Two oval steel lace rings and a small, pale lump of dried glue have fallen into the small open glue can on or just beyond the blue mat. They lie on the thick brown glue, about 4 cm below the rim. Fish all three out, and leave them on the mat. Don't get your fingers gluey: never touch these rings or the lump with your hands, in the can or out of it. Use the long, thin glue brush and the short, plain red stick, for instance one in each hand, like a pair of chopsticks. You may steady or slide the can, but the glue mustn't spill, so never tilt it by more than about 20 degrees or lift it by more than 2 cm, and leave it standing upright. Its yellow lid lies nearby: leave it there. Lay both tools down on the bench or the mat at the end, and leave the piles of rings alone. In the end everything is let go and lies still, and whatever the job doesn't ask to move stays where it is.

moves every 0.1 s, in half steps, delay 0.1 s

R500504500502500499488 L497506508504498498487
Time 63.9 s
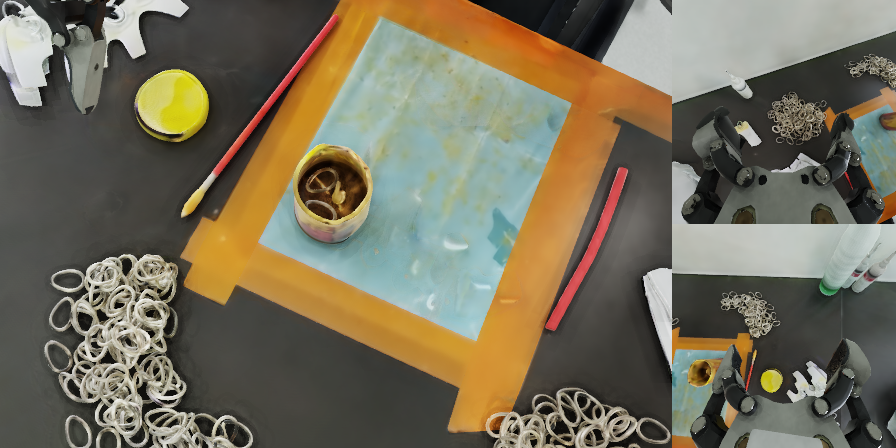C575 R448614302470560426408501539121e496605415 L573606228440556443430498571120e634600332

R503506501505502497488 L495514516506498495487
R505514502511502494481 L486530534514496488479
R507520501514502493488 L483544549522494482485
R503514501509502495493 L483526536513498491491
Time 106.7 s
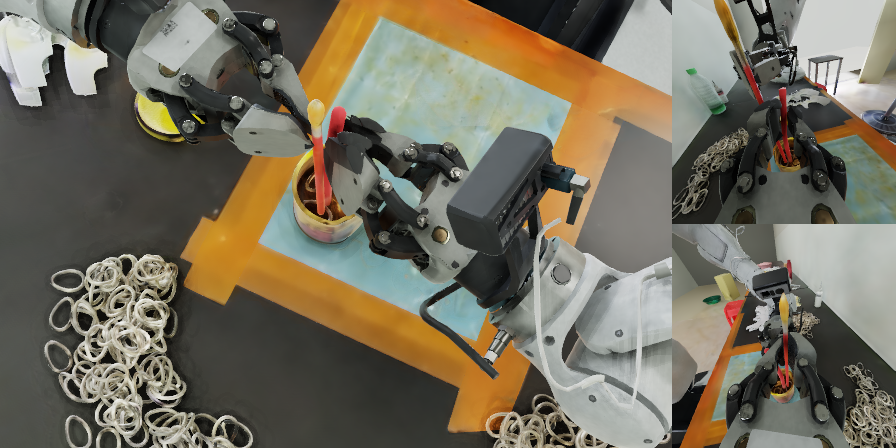C575 R502606291582503442442507419005e440553386 L506619298420489559558512581008e615578285

R500492500 L499492498
R500488500 L499488498
R500484500 L498484501
R500480500 L498480501e503486489
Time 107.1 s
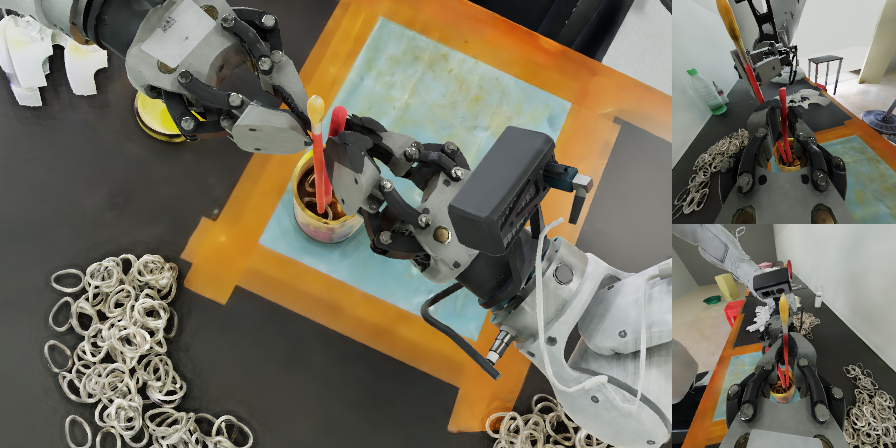C575 R502605291582503442442508419005e440552387 L506618298420489559558512581008e616577284

R503476501 L500474500e507484487
R503472501 L502472504
R504468503 L502468504
R501464502 L502464504
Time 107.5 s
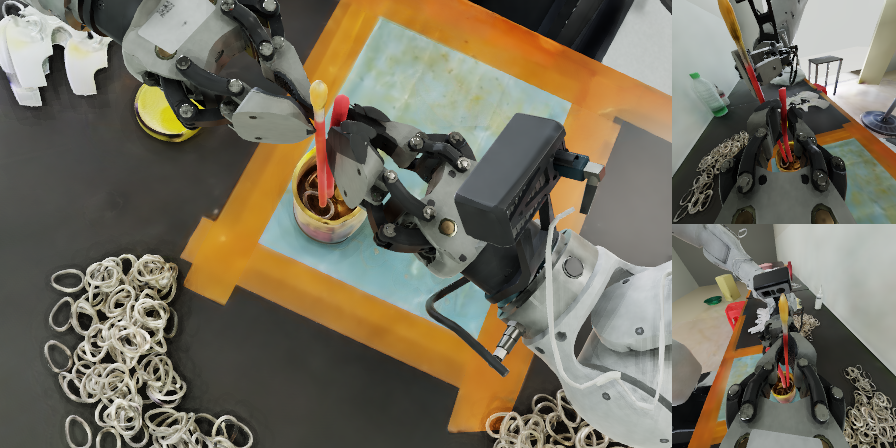C575 R502601292582503442442508419005e439550389 L507614298420490559558512581008e618575282

R501464502 L501464502
R500466500 L499466503
R499474498 L498474501
R499480498 L500478500
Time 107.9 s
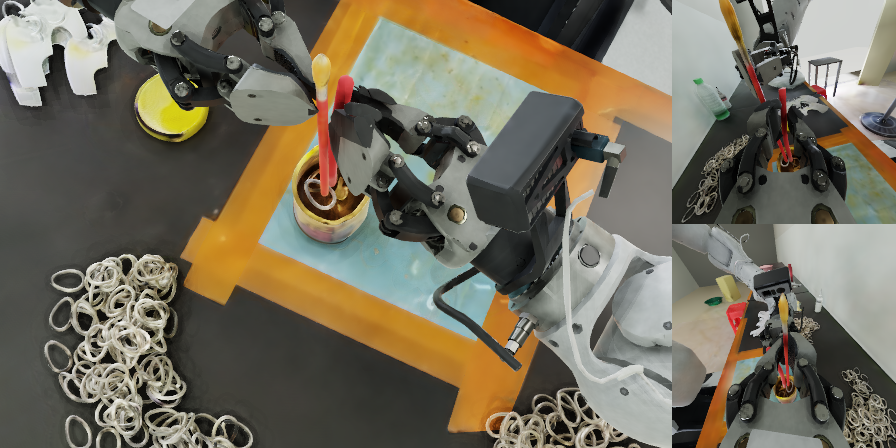C575 R502595292582503442442508419005e438547392 L507608299420489559558512581008e621573281

R499486498e498504510 L500486500
R499492498e500506509 L498488501
R499496498 L498492501
R502496499 L499492503
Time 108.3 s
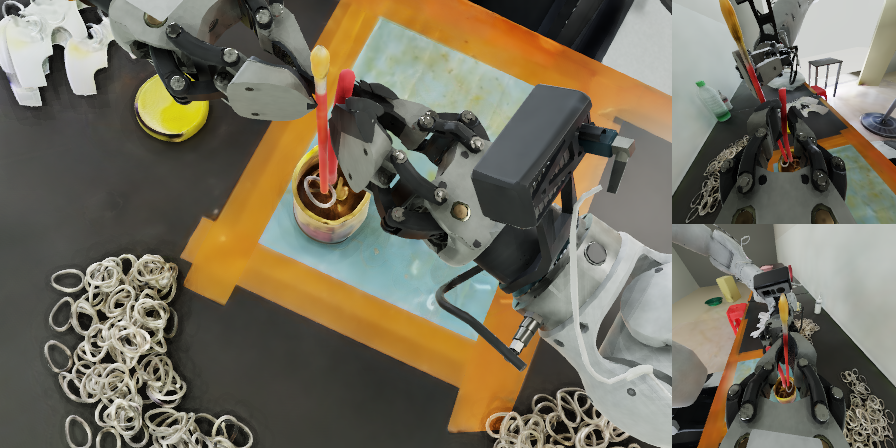C575 R502594292582503442442508419005e438547393 L507607298420489559558512581008e622573281

R499492498 L498494501
R499488498 L498494501
R499488498 L498494501
R501492497 L498494501
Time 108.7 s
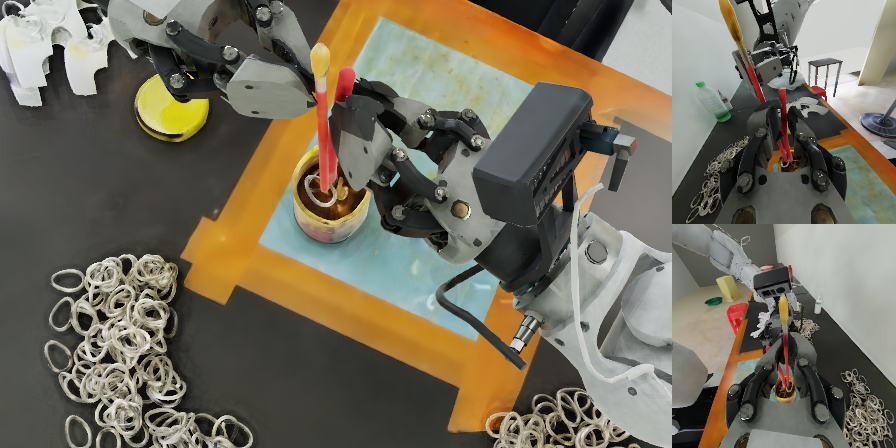C575 R502593292582503442442508419005e438547393 L507606299420489559558512581008e622572281

R501494497 L500494500e496490493
R500496500 L500494500e496490493
R500496500
R499496498
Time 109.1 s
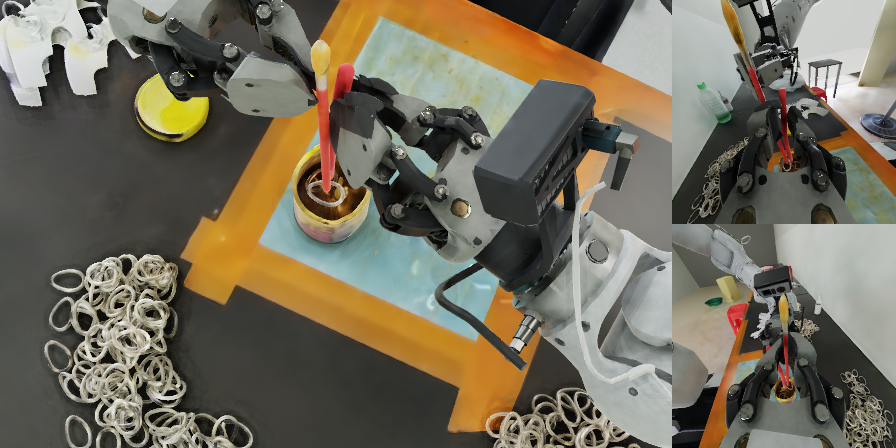C575 R503593292582502443443508418005e438547393 L506605298420489559558512581008e622571280

R498498496 L502502504
L502502504
hold
hold
